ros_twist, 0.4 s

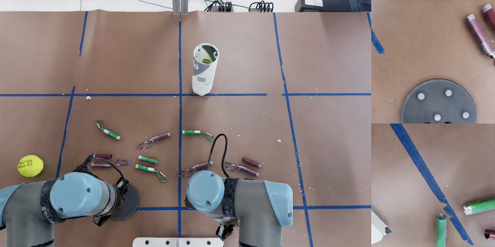R 171 -174 38, -20 -37 -91, 88 -48 1, 29. L 222 175 40, 0 0 -100, 86 -52 0, 22. Camera 186 -20 795, 35 -1 -94, -2 -100 1

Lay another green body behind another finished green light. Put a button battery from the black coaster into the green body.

right_twist: {linear: {x: 0.001, y: -0.001, z: -0.020}, angular: {x: 0.00, y: 0.00, z: 0.00}}
right_gripper: {position: 0.029}
left_twist: {linear: {x: 0.002, y: 0.003, z: -0.020}, angular: {x: 0.00, y: 0.00, z: 0.00}}
left_gripper: {position: 0.022}
